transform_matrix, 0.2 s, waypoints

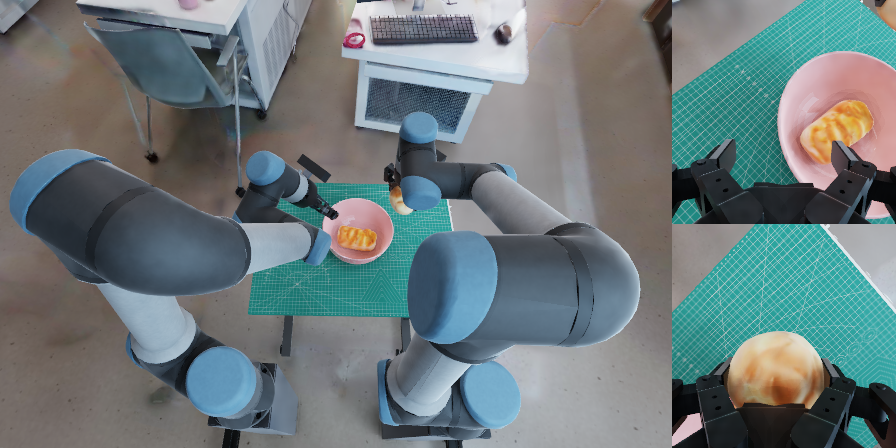R 493 -133 160, 7 -7 -99, -68 -73 1, 69. L 474 84 131, 24 -44 -87, -70 -70 16, 85. Camera -94 49 1002, 51 0 -86, 4 -100 2
right matrix: 0.729 -0.681 0.070 0.493 -0.677 -0.732 -0.075 -0.133 0.102 0.007 -0.995 0.160; gripper: 0.069
left matrix: 0.674 -0.698 0.243 0.474 -0.566 -0.698 -0.439 0.084 0.476 0.158 -0.865 0.131; gripper: 0.085

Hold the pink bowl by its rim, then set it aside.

right matrix: 0.934 -0.345 0.093 0.423 -0.342 -0.939 -0.042 -0.040 0.102 0.007 -0.995 0.145; gripper: 0.029
left matrix: 0.673 -0.699 0.243 0.473 -0.567 -0.698 -0.438 0.084 0.475 0.157 -0.866 0.131
